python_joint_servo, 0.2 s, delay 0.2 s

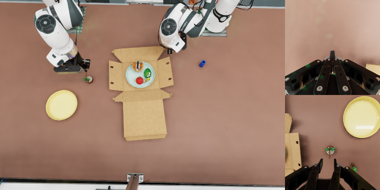R joints 4 3 21 -141 -1 144 24, 431 -315 131, 0 0 -100, 6 -100 0, 36. L joints -69 15 17 -137 -20 129 -129, 210 193 50, -37 18 -91, 93 5 -36, 1. Camera 838 29 927, -32 -1 -95, -2 100 0
right.servo_j([0.076, 0.047, 0.370, -2.455, -0.023, 2.509, 0.411])
right.gripper.move(0.036)
left.servo_j([-1.206, 0.270, 0.298, -2.394, -0.348, 2.248, -2.244])
left.gripper.move(0.001)

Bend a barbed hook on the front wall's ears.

left.servo_j([-1.200, 0.336, 0.291, -2.290, -0.354, 2.204, -2.264])
